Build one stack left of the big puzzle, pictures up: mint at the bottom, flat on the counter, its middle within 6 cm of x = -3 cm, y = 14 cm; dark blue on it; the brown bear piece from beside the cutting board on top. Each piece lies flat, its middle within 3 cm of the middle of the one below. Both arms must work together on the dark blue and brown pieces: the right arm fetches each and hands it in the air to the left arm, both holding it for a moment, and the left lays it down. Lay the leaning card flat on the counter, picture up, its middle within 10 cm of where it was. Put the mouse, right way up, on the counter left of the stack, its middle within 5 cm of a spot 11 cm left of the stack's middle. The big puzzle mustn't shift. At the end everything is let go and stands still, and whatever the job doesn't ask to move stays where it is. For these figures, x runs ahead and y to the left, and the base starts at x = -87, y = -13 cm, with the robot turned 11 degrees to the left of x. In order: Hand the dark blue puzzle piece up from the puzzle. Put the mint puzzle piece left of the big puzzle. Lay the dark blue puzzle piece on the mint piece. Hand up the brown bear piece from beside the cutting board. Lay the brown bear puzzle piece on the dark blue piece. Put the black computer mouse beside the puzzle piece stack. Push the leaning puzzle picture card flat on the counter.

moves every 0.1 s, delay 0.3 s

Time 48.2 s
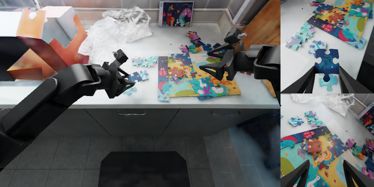C561 R557579332444555562561477576062e618577238 L487590315566561543553502415041e393576252

R522506500498518503500 L491524502499498502500
R522505500498517504500 L492524502498498502500
R522506500498517504500 L494518501
R524506501498518503500 L494515501498499502500
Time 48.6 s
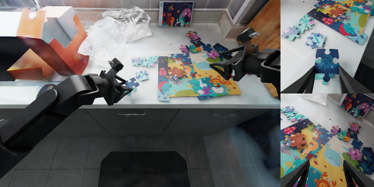C561 R569580334460556573580482557062e615580232 L485596314566560545556500417041e392577246

R523506500498518504500 L495510501e502503495
R523506500498518504500 L496508500e502503495
R523507501497518504500 L496507501
R523507501498517504500 L497505503
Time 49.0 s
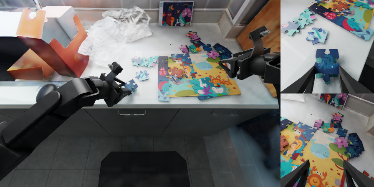C561 R581581336480557580594488532062e610585228 L485600314566561544556500417041e392577245

R523505502498517504500 L497504503
R526506502497518503500 L498503502
R525505504498518504500
R526505506498519504500
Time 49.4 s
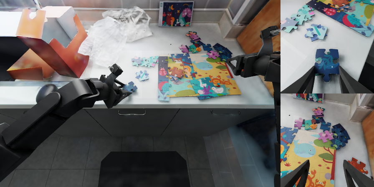C561 R590583336496559580599493510062e605589229 L484601314565562545557500418041e392578245

R525508505498519504500
R523509505498518505500
R521514503497515504500
R518516503498511503500
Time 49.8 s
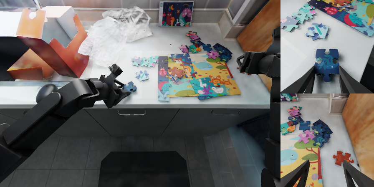C561 R601584338515561578599497484062e600592231 L484601314565562545557500418041e392578244

R511514501498507502500
R507515500499503501500e500500498
R506514501e501500496
R505518498
